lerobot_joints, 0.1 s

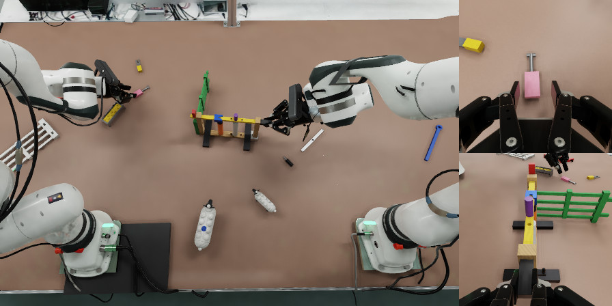R joints 17 7 23 -142 106 149 -143, 365 -114 146, 7 77 -64, 100 -9 1, 19. L joints 25 27 -28 -130 -87 160 139, 567 446 46, 38 -52 -76, -81 -59 0, 46. Camera -85 30 1055, 34 0 -94, -1 -100 0
{"right_j1.pos": 17.0, "right_j2.pos": 7.4, "right_j3.pos": 23.2, "right_j4.pos": -142.2, "right_j5.pos": 105.9, "right_j6.pos": 148.5, "right_j7.pos": -143.2, "right_grip.pos": 21, "left_j1.pos": 24.8, "left_j2.pos": 27.4, "left_j3.pos": -28.1, "left_j4.pos": -130.1, "left_j5.pos": -86.7, "left_j6.pos": 160.1, "left_j7.pos": 138.5, "left_grip.pos": 52}

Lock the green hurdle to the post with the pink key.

{"right_j1.pos": 17.0, "right_j2.pos": 7.4, "right_j3.pos": 23.2, "right_j4.pos": -142.2, "right_j5.pos": 105.9, "right_j6.pos": 148.5, "right_j7.pos": -143.2, "right_grip.pos": 0, "left_j1.pos": 23.9, "left_j2.pos": 32.1, "left_j3.pos": -28.1, "left_j4.pos": -126.7, "left_j5.pos": -89.1, "left_j6.pos": 161.9, "left_j7.pos": 142.0, "left_grip.pos": 52}
